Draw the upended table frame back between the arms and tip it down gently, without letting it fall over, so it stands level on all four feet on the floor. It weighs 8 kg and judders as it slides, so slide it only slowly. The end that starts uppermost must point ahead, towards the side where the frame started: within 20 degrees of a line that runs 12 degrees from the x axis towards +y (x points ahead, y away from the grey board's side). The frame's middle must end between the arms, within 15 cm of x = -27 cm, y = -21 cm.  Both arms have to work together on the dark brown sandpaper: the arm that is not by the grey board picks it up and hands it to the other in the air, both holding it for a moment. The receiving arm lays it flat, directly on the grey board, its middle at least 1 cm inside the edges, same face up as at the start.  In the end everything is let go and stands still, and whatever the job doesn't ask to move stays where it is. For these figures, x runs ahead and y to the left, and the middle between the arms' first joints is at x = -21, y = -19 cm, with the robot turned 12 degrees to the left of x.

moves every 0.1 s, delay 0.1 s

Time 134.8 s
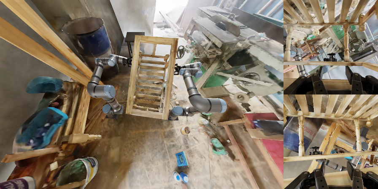C561 R584683434404529503511545411055 L484676461597525494518452586057

R500498503 L502495501
R500497502 L502495500
R500497501 L502495500
R500497501 L502495500
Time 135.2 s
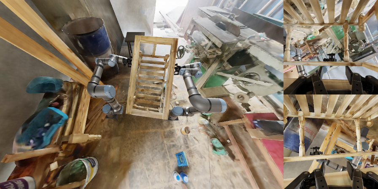C561 R584683434404529503511544411055 L484676461597525495517452586057

R500497500 L502495499
R500497500 L502495499
R500497500 L502495499
R500497500 L502495499
R500497500 L502495499
R500497500 L502495499
R500497500 L502495499
R500497500 L502495499
R500498502 L502495501
R500499504 L502496503
R501502509499500500500 L503499508500500500500
R502504514498501500500 L504501513499500500500
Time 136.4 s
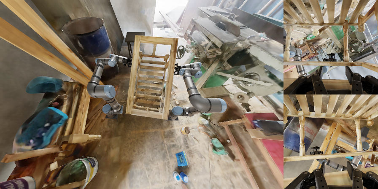C561 R584683435404529503510544411055 L484676462597525495517452586057

R502504514 L504501513
R502505516 L504502515499499500500
R502506517498501500500 L504503516498499499500
R502506519497501500500 L504504518
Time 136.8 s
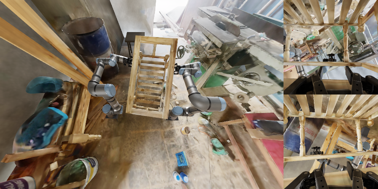C561 R584684437404529503510543410055 L484678464597525495517454587057

R502506518 L504504518
R502507519497501500500 L504504519498499499500
R502507520497501500500 L504505519
R502508521497501500500 L504505520498499500500
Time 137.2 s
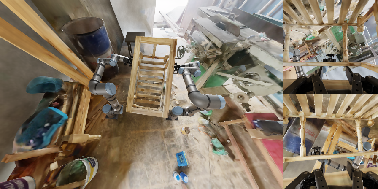C561 R585686442404528504509540409055 L485680469597525495516456588057

R503508521497501500500 L505505521498499499500
R502506517 L504503516
R502506517498501500500 L504503516498500499500
R502506517 L504503517
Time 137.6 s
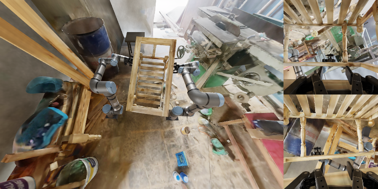C561 R586688447404528503508538408055 L486683474597525495515458589057

R502507519498502500500 L504504518498499499500
R502507520498502500500 L504505520498499499500
R500500500500500500500 L500500500500500500500
R500500500 L500500500
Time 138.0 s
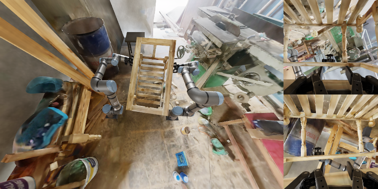C561 R586690450404528504507536407055 L486685478597525495515460590057

R500499497 L500499496
R500500497 L499496492
R500501498 L499497493
R500502499 L500497495
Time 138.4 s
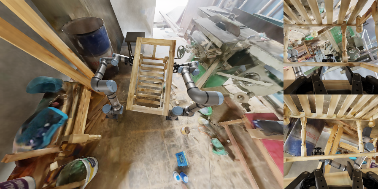C561 R586690450404528504507536407055 L486685478597525495515460590058

R500503499 L499494491
R500504500 L499491487
R501504500 L498489484
R500502496 L499490487
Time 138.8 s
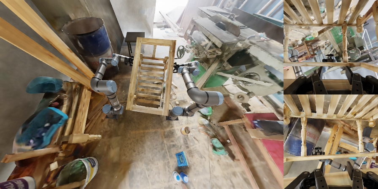C561 R586690450404528504507537407055 L486685477597525495516460590058

R500502496 L500492490
R500502496 L500494495
R500502496 L500496497
R500500493 L499497499
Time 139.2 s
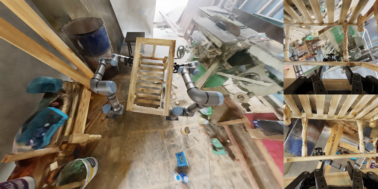C561 R586690449404528504507537408056 L485684475597525495516460590058

R500501494 L500497499
R500501495 L500497499
R500502496 L501497499
R500502498 L501496499
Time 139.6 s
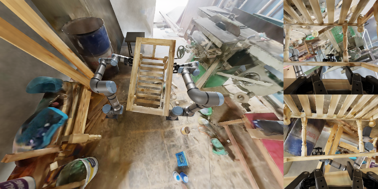C561 R586689448404528504507537407056 L485684475597525495516460590058

R500503498 L501496499
R500503499 L501496499
R500503499 L501496499
R500503499 L501496499
R500503499 L501496499
R500503499 L501496499
R500503499 L501496499
R500503499 L501496499
R500503499 L501496499
R500503499 L501496499
R500503499 L501496499
R500503499 L501496499
R500503499 L501496499
R500503499 L502496499
R500503500 L502496499
R500503500 L502496499
R500503501 L502496499
R500504501501500499500 L502496500
R500504502 L502497500500500499500
R500504503502500500500 L502497501
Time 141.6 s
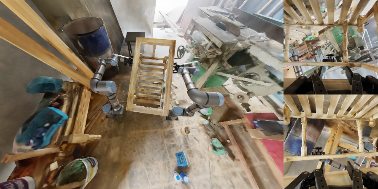C561 R586689448404528504507538408056 L485684475597525495516460590058

R500505505502501500500 L502498502
R500505506501502501500 L502499504
R499505508501504501500 L502499505499500500500
R499505509500505502500 L503500506
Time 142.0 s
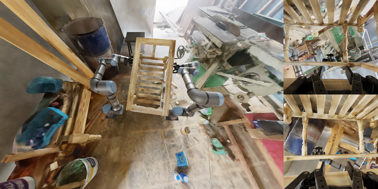C561 R586690449404527505506539408055 L485685475597525495515461591058

R499505510500505502500 L503500507
R499505510500506502500 L503501507
R499505510500506502500 L503501507499500500500
R499506510500506502500 L503501508
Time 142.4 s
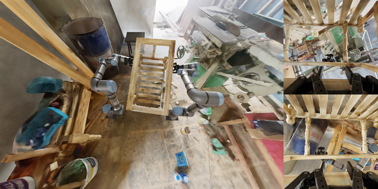C561 R586691451404526510501540408055 L485686477597525494515462591058

R499506510500506502500 L503501508
R499506511500506502500 L503501508
R500507513499505502500 L503502510499500500500
R500508514499504502500 L503503512
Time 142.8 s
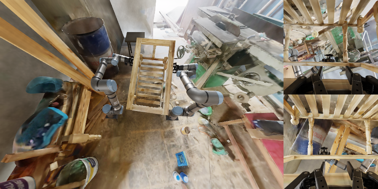C561 R586691453404524514497540408055 L485687479596526494515463592058

R501510517498504502500 L503505515498500500500
R501511519498504502500 L504506517497500500500
R501510515498503501500 L503504514
R501510516498503501500 L504505515
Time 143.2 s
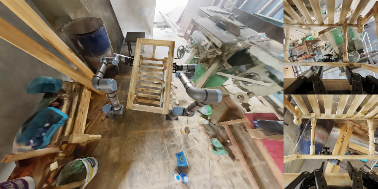C561 R586693457404522517492539408055 L486689482596526494516465592058

R502511517498502501500 L504505516498500499500
R502511516 L503505515
R502511517497501500500 L504506516498500499500
R502512518497501500500 L504506517498500500500
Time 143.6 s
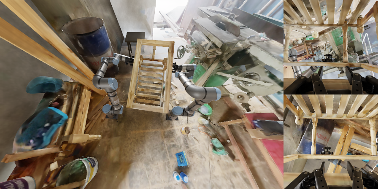C561 R587696461404522519490537408056 L487692486596526493516467593058

R502511517497501500500 L504505516498500500500
R502512518497500500500 L504506517497500500500
R503512518497500500500 L504507517
R502511517 L503505516
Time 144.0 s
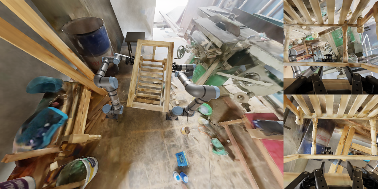C561 R587698465404522519490535407056 L487695490596526492516470594058

R502512517497500500500 L504506516498500499500
R502512518497500500500 L504506517498500499500
R502511517497500500500 L504505516498500499500
R502512517497500500500 L504506516498500500500
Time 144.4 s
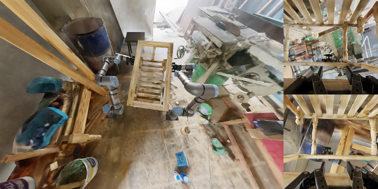C561 R588701469404522518490532406055 L488698494596526492516472595058

R503512518497500500500 L504506517497500500500
R502511516 L504505516
R502512517497500500500 L504506516498500500500
R502512517497500500500 L504506517498500499500
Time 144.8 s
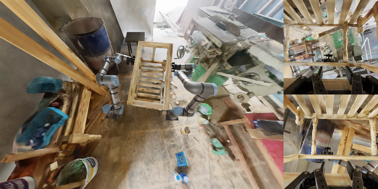C561 R588703472404522518490530405055 L488700498596527491516474595058

R502511516497500500500 L504505516498500499500
R502512517497500500500 L504505516498500499500
R503512518497500501500 L504506517498500499500
R502511516 L504505516
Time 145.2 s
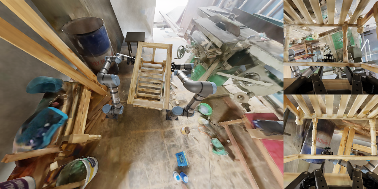C561 R589707476404523517490527404055 L489704502596527490516477596058

R502512517497500501500 L504505516498500499500
R502512517497500500500 L504506517498500500500
R502511516497500500500 L504505516
R502512517497500500500 L504505516498500500500
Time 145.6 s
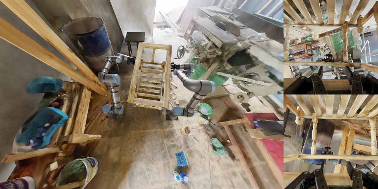C561 R589710480404522516489524404055 L489707506596527489516480597058

R502512517 L504505516498500499500
R502511516498500500500 L504505516
R502511515498500500500 L504504515498500499500
R502510514 L504503514
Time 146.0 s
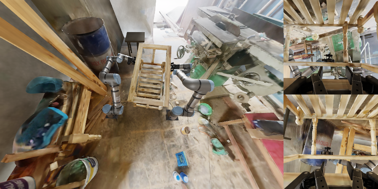C561 R590713483404522516489522403055 L490710509596527488517482597057

R502509513498500500500 L503502513
R502508512 L503501512499500499500
R501505510 L503499509
R501505509499500500500 L503498509
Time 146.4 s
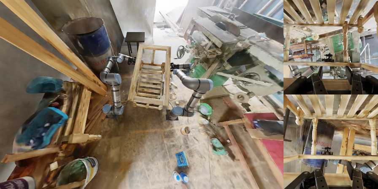C561 R591716487404523515489520403055 L490714513596527488517485597057

R501504508 L502497508500500499500
R501504508499500500500 L502497508
R501503508 L502497508500500499500
R501503507 L502497507
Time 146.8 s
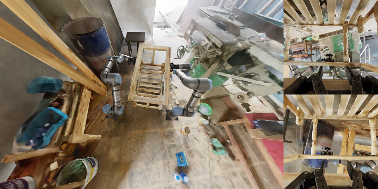C561 R591717489404523515489518402055 L491715514596527487517486598057

R501503506 L502496506
R500502506499500500500 L502496505
R500502505 L502495505500499499500
R500502505 L502495505
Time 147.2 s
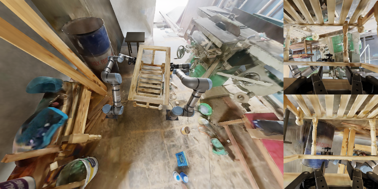C561 R591718490404523515489518402055 L491716516596527487517487598057

R500502505 L502495505
R500501504 L502495505
R500501504 L502494504
R500501504 L502494504
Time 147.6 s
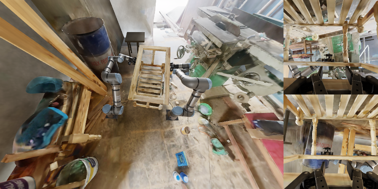C561 R591719491404523515489517402055 L491718517596527487517488598057

R500500503 L502493504
R500500504 L502494504500500499500
R500500504500500500500 L502494504
R500500504 L502494504
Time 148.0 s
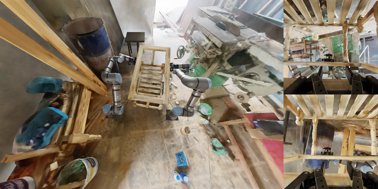C561 R591720492404523515489516402055 L491718517595527487517488598058

R500500504 L502494503
R500501503 L502494503
R500500503 L502493503
R500500503 L502493503
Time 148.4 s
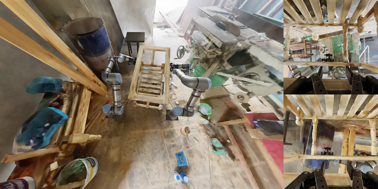C561 R591720492404523515489516402055 L491719518595526487517489598058

R500500503500500500500 L502493503
R500500502 L502493502
R500499502 L502493502
R500499501 L501492501
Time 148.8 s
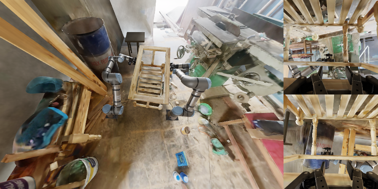C561 R591721493404523515489516402055 L491719519595526486517489598058

R500498501 L502492501
R500498501 L501492501
R500498501 L501492501
R500498501 L501492501
R500498501 L501492501
R500498501 L501491501
R500498501 L501491501
R500498501 L501491501
R500498501 L501491501
R500498501 L501491501
R500499502 L502492501
R500499502 L502493502
R500501504 L502494504500500500500
R500502505500500500500 L502496505
R501504508499500500500 L502498508
R501506510 L502500509499500499500
R501509512498500501500 L503503512
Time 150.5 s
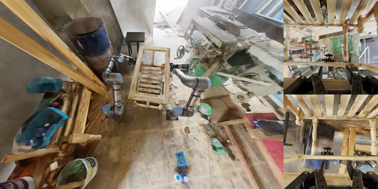C561 R592722494404523515489515402055 L491720520595527486517490598058

R502511514497500501500 L503505514498500499500
R502513515 L504507516
R502514516497500501500 L504508517498500499500
R502512514 L504506515498499499500
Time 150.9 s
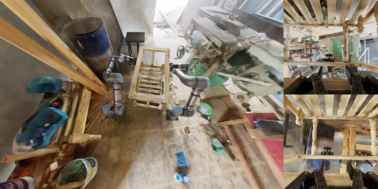C561 R592725497404523514489512401055 L492724523595527485517492598058

R502513515497500500500 L504507515498499500500
R502513515 L504507515498499500500
R502511513 L503505513
R502512514498500500500 L503506514498500499500
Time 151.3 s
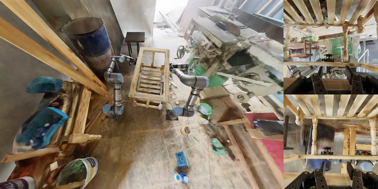C561 R592728500403522513489510401055 L492727526595527485517495598058

R502513514498500500500 L503506514
R502512513 L503505512498500499500
R502512513497500500500 L504505512
R502512512 L504505512498500499500
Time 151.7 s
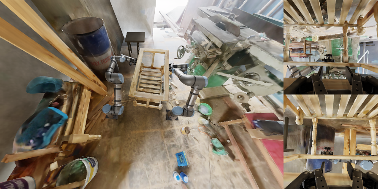C561 R593731503403523513489508401055 L493731529595527484517497598057

R502510511 L503502510
R502509510498500500500 L503502510
R501509510 L503501509499500500500
R501506508 L503499508
